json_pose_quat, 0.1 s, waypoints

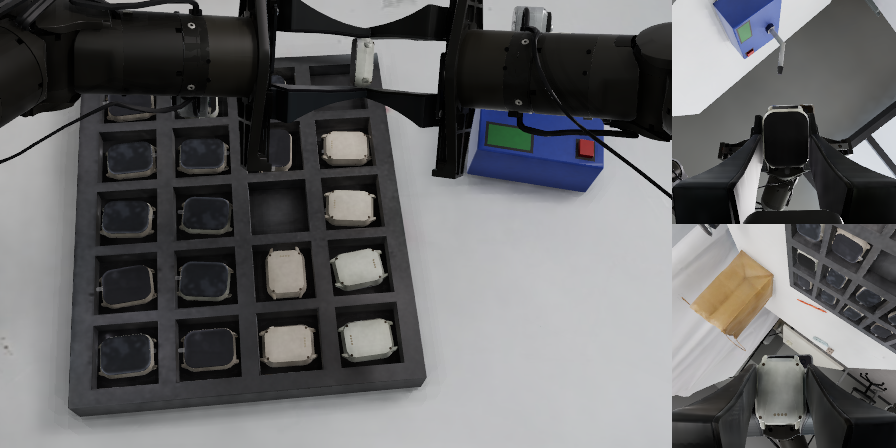R 356 -56 228, 33 86 -38, -80 4 -60, 37. L 347 -34 241, 19 -94 -28, 78 -3 63, 37. Camera -10 0 724, 41 -5 -91, -1 -100 5
{"right": {"position": [0.356, -0.056, 0.228], "rotation": [0.540, -0.679, 0.478, 0.137], "gripper": 0.037}, "left": {"position": [0.347, -0.034, 0.241], "rotation": [0.566, 0.692, 0.404, -0.195], "gripper": 0.037}}

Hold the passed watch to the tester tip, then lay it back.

{"right": {"position": [0.357, -0.057, 0.229], "rotation": [0.540, -0.677, 0.480, 0.137], "gripper": 0.028}, "left": {"rotation": [0.564, 0.690, 0.406, -0.200], "gripper": 0.050}}
